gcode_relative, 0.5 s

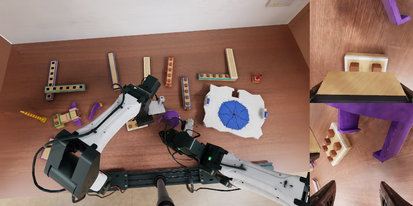R 166 -16 67, 45 57 -69, -39 -57 -72, 46. L 261 67 77, 2 -3 -100, -98 -22 -2, 63. Camera 72 31 786, 32 -2 -95, -7 -100 0

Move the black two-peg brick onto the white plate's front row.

T1 G91 G1 X3.4 Y-3.3 Z-1.9 A-0.5 B-0.3 C-1.4 S46.5
T2 G91 G1 X-3.0 Y-4.2 Z-4.2 A-2.0 B0.9 C0.3 S22.1
